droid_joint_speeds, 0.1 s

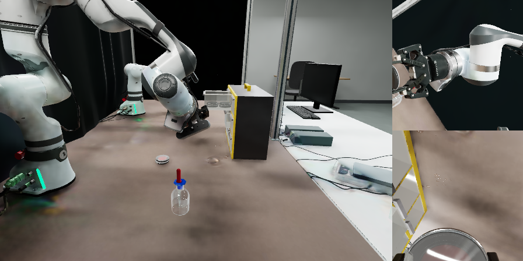R joints -16 7 16 -136 78 127 15, 528 -349 199, 22 80 -55, -91 -4 -42, 61. L joints 32 101 -94 -133 -23 197 62, 432 -26 325, 11 -99 3, -54 -3 84, 81. Camera 557 -1227 462, -3 95 -32, 100 4 1

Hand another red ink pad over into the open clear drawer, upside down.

[0.00, -0.08, 0.06, -0.17, 0.51, -0.34, -0.34, 0.76, -0.16, 0.00, -0.03, 0.13, 0.00, 0.03, 0.00, 0.09]
